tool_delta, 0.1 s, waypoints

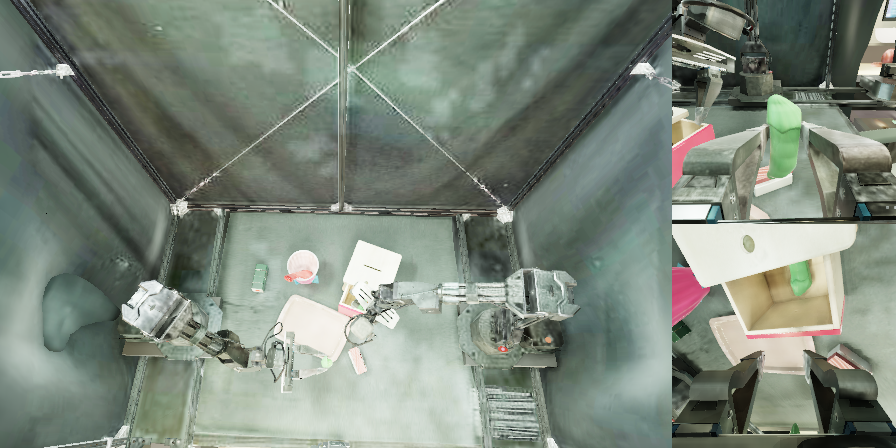R 65 1103 256, -42 91 1, 73 34 -60, 35. L -36 1064 111, 100 2 -2, -2 0 -100, 25. Camera 1237, 0 90 44, 100 0 0

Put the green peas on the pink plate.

R482505498514487512499 L500500500500500500487
